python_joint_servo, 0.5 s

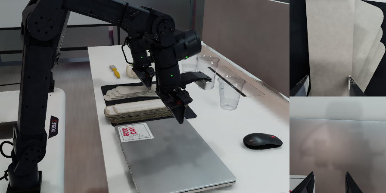R joints 13 100 82 -56 3 9, 376 -216 107, 24 1 -97, 9 -100 1, 41. L joints -18 109 75 -40 -8 -24, 389 203 30, 25 4 -97, 14 -99 -1, 53. Camera 143 -899 475, 19 90 -40, 98 -21 0
right.servo_j([0.233, 1.748, 1.434, -0.973, 0.053, 0.148])
right.gripper.move(0.041)
left.servo_j([-0.308, 1.906, 1.301, -0.704, -0.132, -0.414])
left.gripper.move(0.053)

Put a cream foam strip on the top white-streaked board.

right.gripper.move(0.040)
left.servo_j([-0.309, 1.899, 1.299, -0.709, -0.123, -0.417])
left.gripper.move(0.073)
